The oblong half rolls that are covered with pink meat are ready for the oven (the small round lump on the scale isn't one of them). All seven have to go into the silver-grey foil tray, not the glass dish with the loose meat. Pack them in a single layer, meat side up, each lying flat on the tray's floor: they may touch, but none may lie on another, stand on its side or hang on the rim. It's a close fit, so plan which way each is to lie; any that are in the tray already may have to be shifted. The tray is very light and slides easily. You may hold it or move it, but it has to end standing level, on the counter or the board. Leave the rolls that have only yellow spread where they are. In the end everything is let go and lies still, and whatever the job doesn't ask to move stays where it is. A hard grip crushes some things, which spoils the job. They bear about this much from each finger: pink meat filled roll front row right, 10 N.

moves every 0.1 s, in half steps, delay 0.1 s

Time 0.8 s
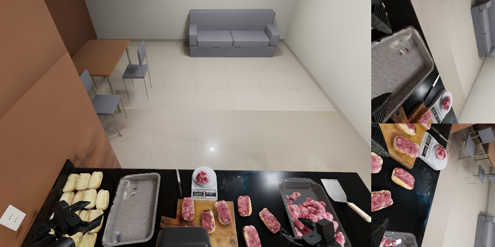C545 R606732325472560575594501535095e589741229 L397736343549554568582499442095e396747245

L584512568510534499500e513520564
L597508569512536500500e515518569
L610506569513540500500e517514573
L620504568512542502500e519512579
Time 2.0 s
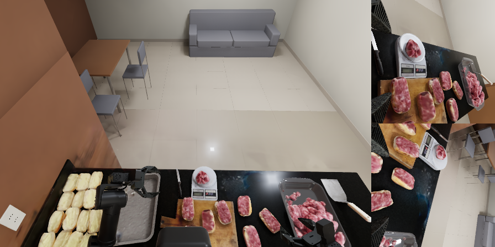C545 R606732325472560575594501535095e589741229 L472740373582554517498533405095e408748290

L635520482524554527500e525466575
L620530476523552529500e526462573
L605538471524550531500e524460568
L586546467524548531500e523458563
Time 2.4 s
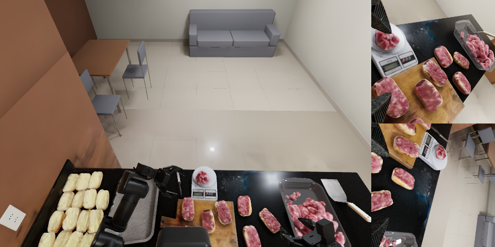C545 R606732325472560575594501535095e589741229 L498745369573568498457543421095e413742305

L569552469523548533500e521456557
L549560472524546536500e520454554
L531562476524542536500e519454549
L515564481519538536500e516456543
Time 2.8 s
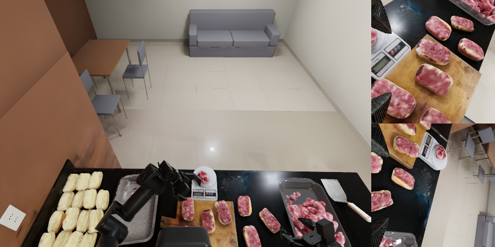C545 R606732325472560575594501535095e589741229 L510757362552585490424540448095e417733316

L500564488518536535500e516456538
L487562495518534535500e513458534
L475556500517530532500e512460529
L469550506515526531500e509462525
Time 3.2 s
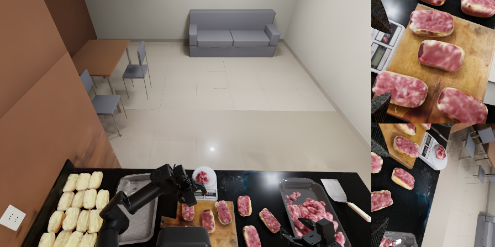C545 R606732325472560575594501535095e589741229 L509770360527596491406524474095e420725323

L465544510512522527500e508466523
L464536512510520524500e507470517
L466528511509516521500e506474515
L471520512508512518500e505480512
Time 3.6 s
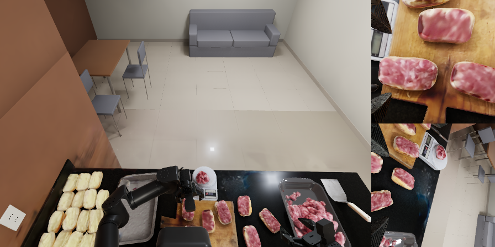C545 R606732325472560575594501535095e589741229 L502779362508600496401507491095e422719327

L479514509505510512500e502486508
L487508507503506506500e502492505
L496502503e501496503
hold
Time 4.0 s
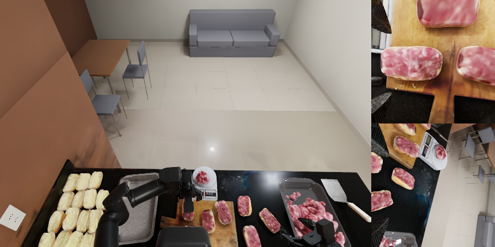C545 R606732325472560575594501535095e589741229 L498782363500600500400500497095e422716328

hold
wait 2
L498512495500500500490
L495522488500498500491
L494520490499498502492
